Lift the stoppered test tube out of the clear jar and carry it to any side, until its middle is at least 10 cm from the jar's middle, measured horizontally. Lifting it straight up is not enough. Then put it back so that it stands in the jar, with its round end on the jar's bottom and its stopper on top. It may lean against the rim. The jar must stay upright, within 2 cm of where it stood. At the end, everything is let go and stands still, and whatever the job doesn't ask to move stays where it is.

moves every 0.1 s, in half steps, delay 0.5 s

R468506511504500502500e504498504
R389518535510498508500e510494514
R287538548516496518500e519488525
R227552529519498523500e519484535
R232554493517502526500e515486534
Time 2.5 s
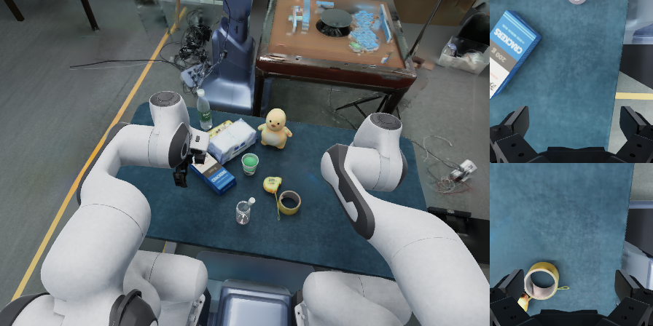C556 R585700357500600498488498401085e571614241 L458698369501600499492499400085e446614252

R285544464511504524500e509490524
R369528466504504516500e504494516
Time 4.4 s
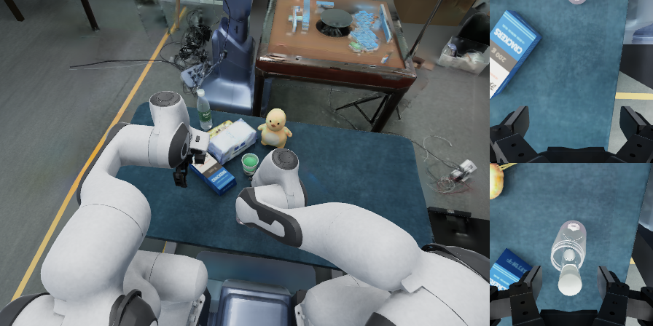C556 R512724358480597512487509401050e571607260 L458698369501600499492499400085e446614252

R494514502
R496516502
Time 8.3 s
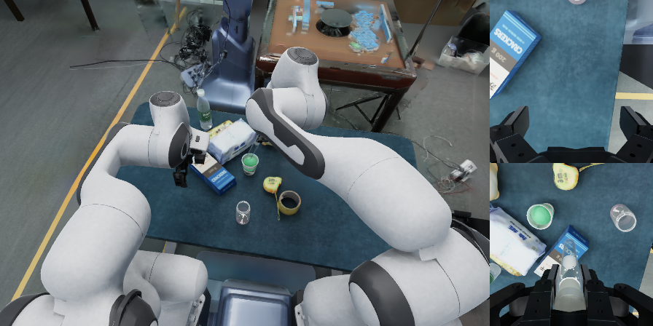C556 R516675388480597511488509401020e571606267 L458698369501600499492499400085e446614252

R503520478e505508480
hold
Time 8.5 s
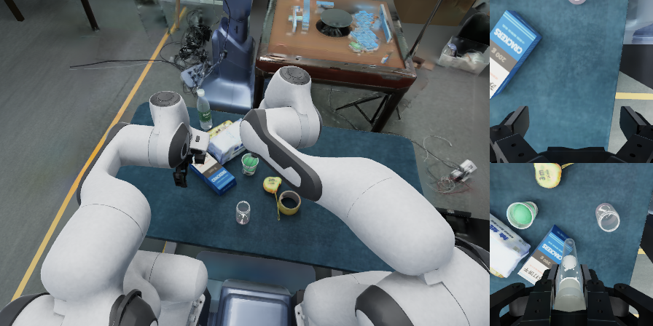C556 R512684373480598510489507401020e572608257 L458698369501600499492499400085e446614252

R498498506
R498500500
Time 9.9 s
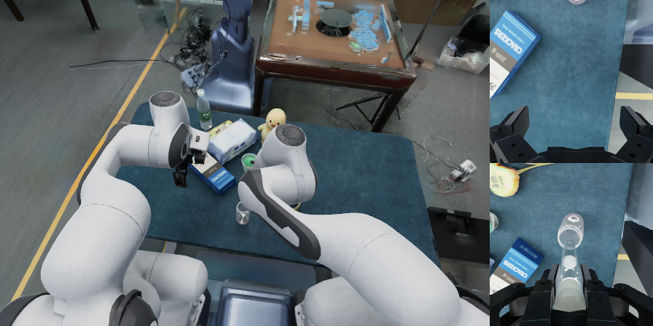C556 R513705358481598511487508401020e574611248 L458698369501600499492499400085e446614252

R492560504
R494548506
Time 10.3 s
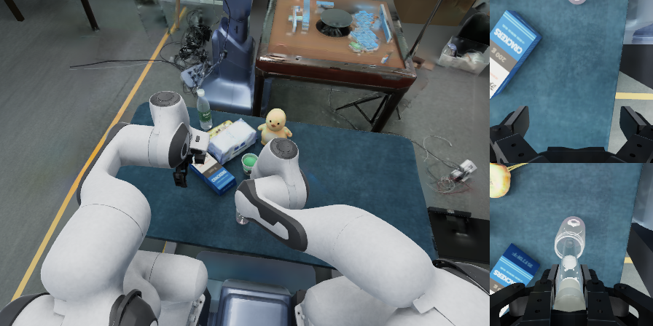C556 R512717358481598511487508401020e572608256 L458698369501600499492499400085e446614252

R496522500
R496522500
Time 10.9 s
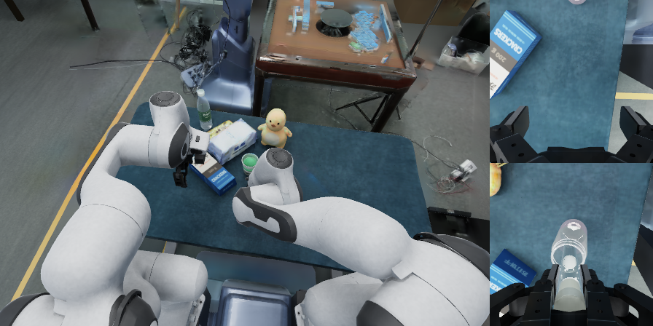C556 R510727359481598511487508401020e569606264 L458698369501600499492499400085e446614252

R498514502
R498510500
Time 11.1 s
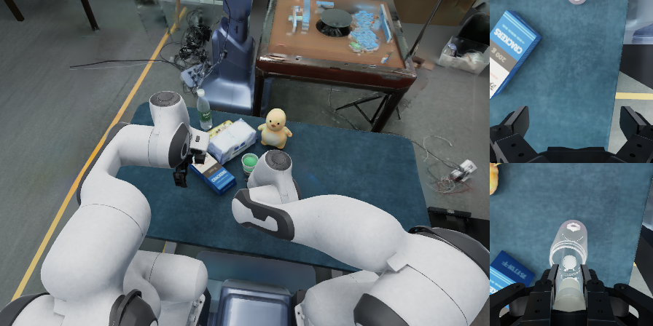C556 R510729359481598511487508401020e569606266 L458698369501600499492499400085e446614252

R500504500
hold
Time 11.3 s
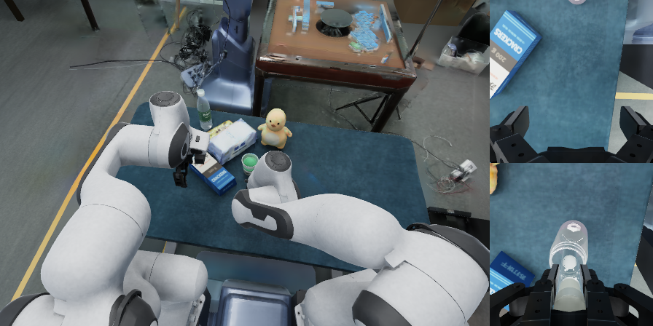C556 R510731359481598511487508401020e568606268 L458698369501600499492499400085e446614252

hold
hold
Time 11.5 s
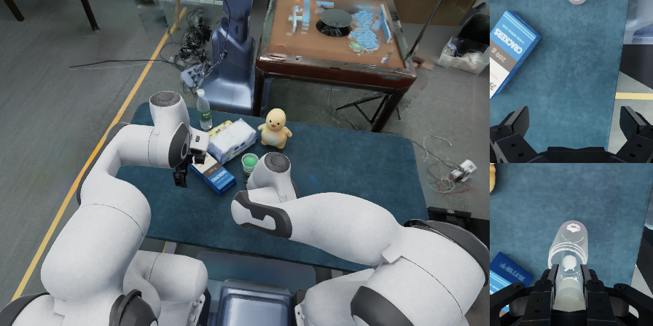C556 R510732360481598511487508401020e568606269 L458698369501600499492499400085e446614252

R500500498500500500540
R502500498500500500540
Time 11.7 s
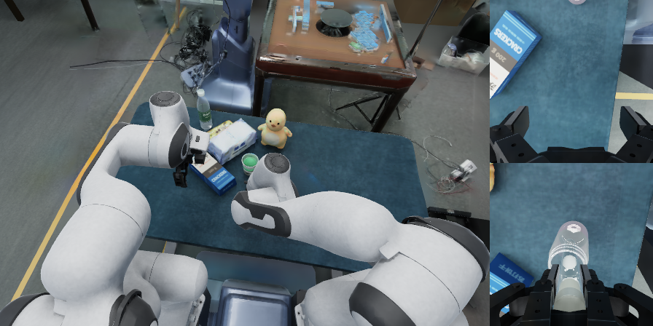C556 R510732360481598511487509401020e568606270 L458698369501600499492499400085e446614252

R502498498500500500540
R502496498500500500540
R504474496500500500540
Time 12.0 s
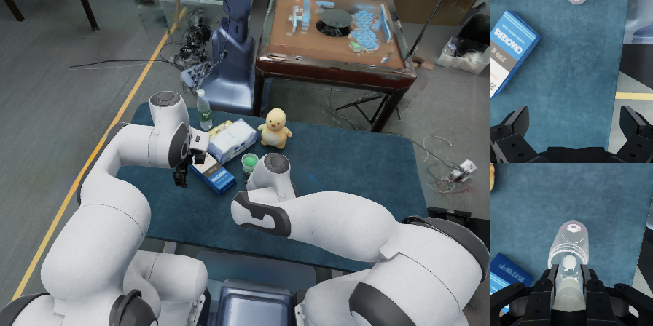C556 R510732360481598511487509401020e568606270 L458698369501600499492499400085e446614252

R510454494500500500540
R516418490500500500532
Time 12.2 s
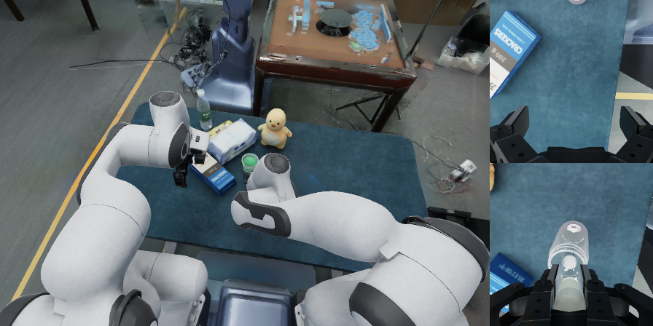C556 R510732360481598511487509401033e568606269 L458698369501600499492499400085e446614252

R520400485498500498524
R520410487498500498516
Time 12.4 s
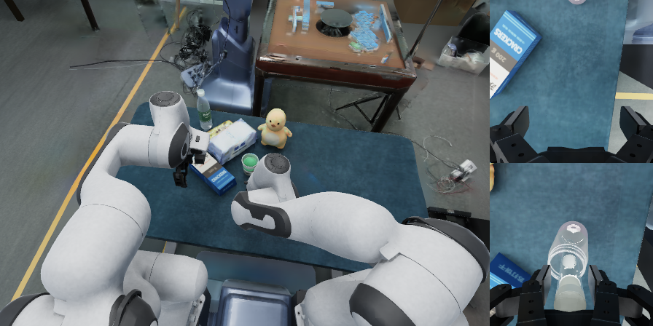C556 R510732360481598511487509401045e568606269 L458698369501600499492499400085e446614252

R518430492498500498507
R510474498
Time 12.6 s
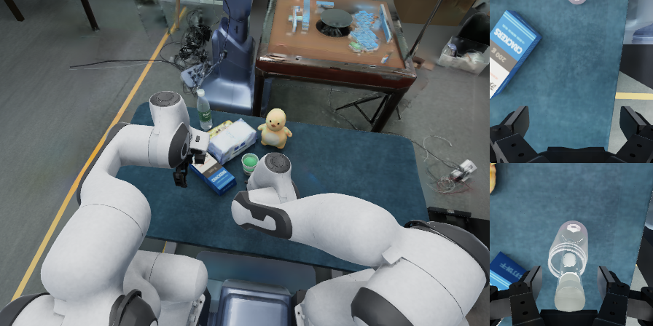C556 R511726359481597512487509401065e570607262 L458698369501600499492499400085e446614252

R504494502
R502504502
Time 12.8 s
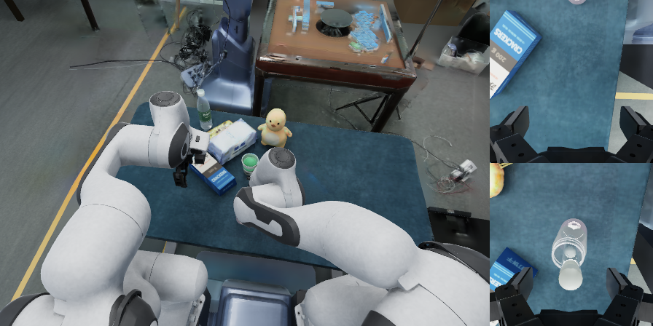C556 R512718358480597512487509401078e572608255 L458698369501600499492499400085e446614252

R502504502
hold
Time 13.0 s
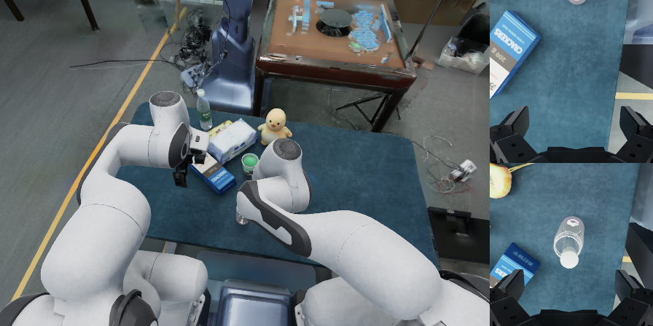C556 R514710357481597511487509401085e574610249 L458698369501600499492499400085e446614252

hold
hold
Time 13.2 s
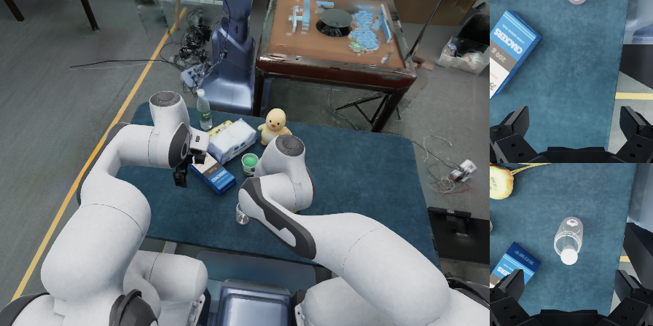C556 R514709357481598511488508401085e575610248 L458698369501600499492499400085e446614252

hold
hold
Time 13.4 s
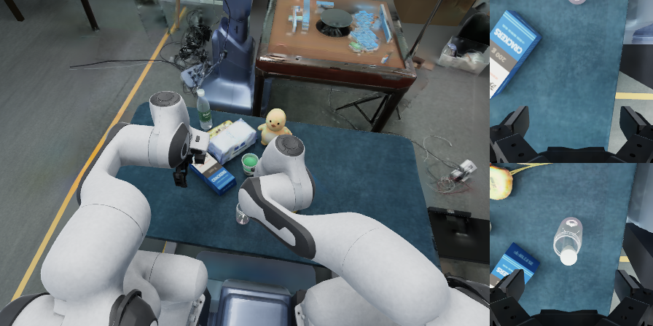C556 R514709357481598511488508401085e575610248 L458698369501600499492499400085e446614252

hold
hold
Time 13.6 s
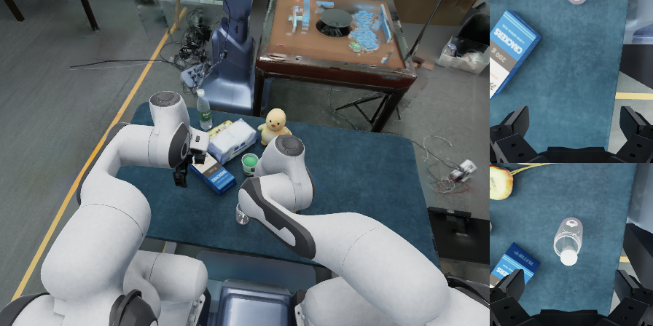C556 R514709357481598511488508401085e574610248 L458698369501600499492499400085e446614252

hold
hold
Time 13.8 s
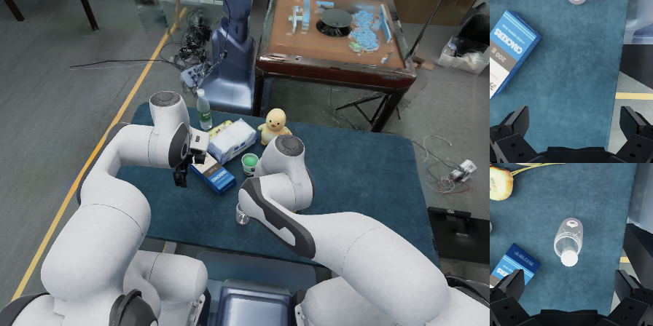C556 R514709357481598511488508401085e574610248 L458698369501600499492499400085e446614252

hold
hold
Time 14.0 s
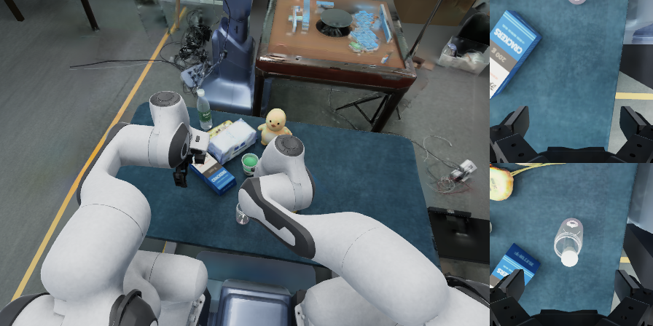C556 R514709357481598511488508401085e574610248 L458698369501600499492499400085e446614252

hold
hold
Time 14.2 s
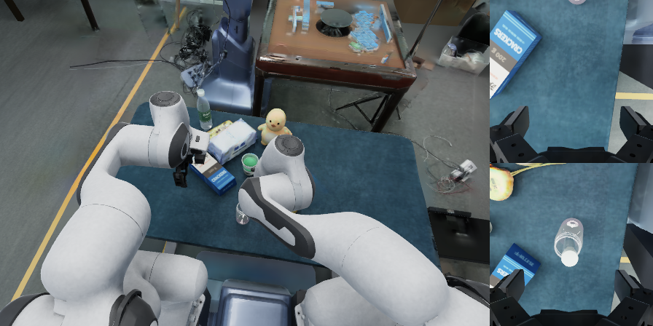C556 R514709357481598511488508401085e574610248 L458698369501600499492499400085e446614252

hold
hold
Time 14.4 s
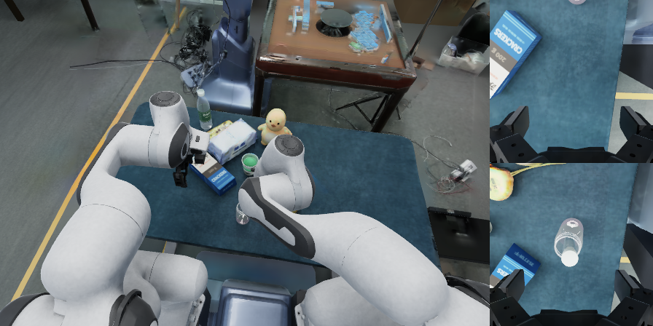C556 R514709357481598511488508401085e574610248 L458698369501600499492499400085e446614252

hold
hold
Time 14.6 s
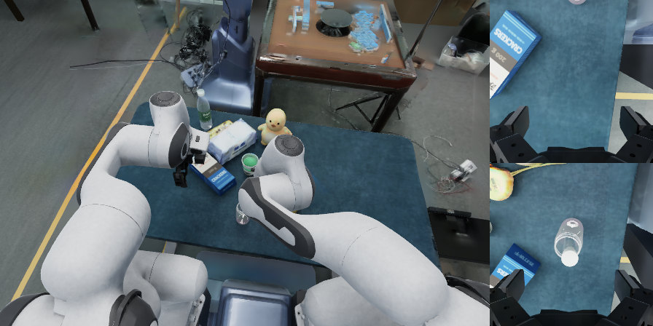C556 R514709357481598511488508401085e574610248 L458698369501600499492499400085e446614252

done
